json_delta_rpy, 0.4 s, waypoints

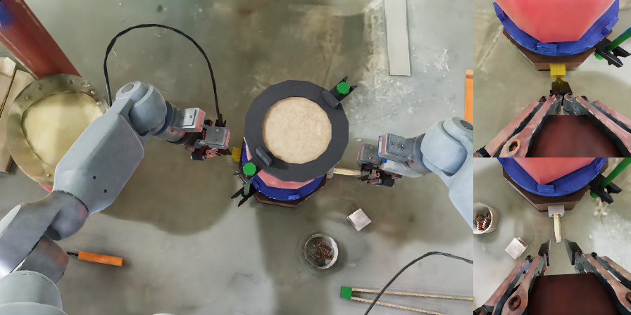R 432 -193 49, -1 31 -95, 100 3 0, 30. L 423 112 28, 1 -57 -82, -100 -3 1, 0. Camera 133 39 1247, 23 4 -97, 18 -98 0

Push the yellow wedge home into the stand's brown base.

{"right": {"position": {"x": 0.0, "y": 0.1, "z": 0.1}, "rotation": {"roll": 0.6, "pitch": -0.2, "yaw": -0.4}}, "left": {"position": {"x": 0.9, "y": -26.3, "z": 2.0}, "rotation": {"roll": -3.6, "pitch": -0.5, "yaw": 0.1}}}
